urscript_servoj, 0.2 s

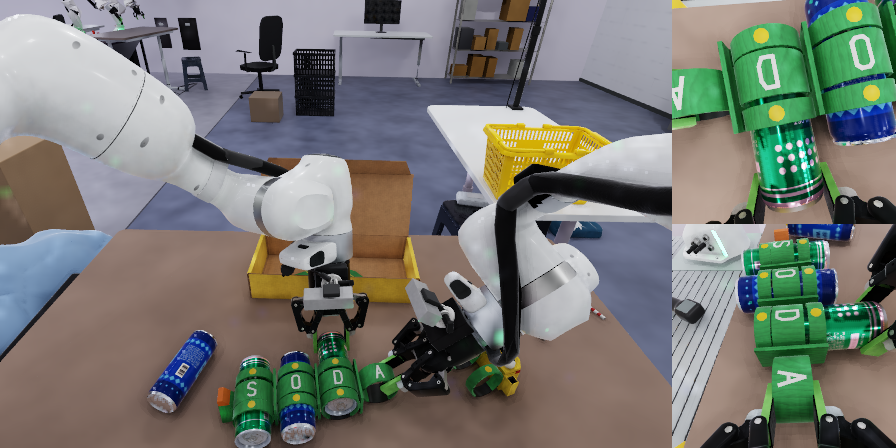R joints 43 -8 -11 -159 85 136 -138, 279 -81 44, -12 78 -61, 99 15 -1, 35. L joints -2 24 -42 -117 -1 122 133, 356 14 29, -35 -4 -94, -12 99 0, 54. Camera -113 2 595, 84 1 -54, 2 -100 1
servoj([0.7552, -0.1384, -0.1942, -2.7763, 1.4844, 2.3751, -2.4025]) # right
rq_move(154) # right
servoj([-0.0328, 0.4136, -0.7368, -2.0410, -0.0200, 2.1210, 2.3267]) # left
rq_move(97) # left

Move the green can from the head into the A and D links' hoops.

rq_move(254) # right
servoj([-0.0276, 0.3930, -0.7460, -2.0671, -0.0380, 2.1345, 2.3295]) # left
rq_move(214) # left
